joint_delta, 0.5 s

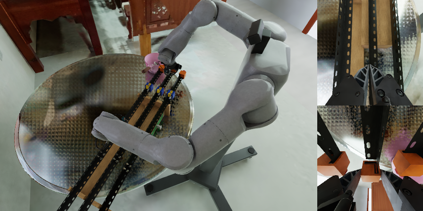R joints 18 -87 -83 -77 68 33 37, 445 -299 108, 0 -52 -85, 100 -1 0, 40. L joints -146 38 154 -62 -2 2 -77, 460 318 107, 0 -31 -95, -100 0 0, 2. Camera 120 640 940, 26 -56 -78, -91 -42 0

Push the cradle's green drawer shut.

R497487511503508513505460 L500500500500500500500498
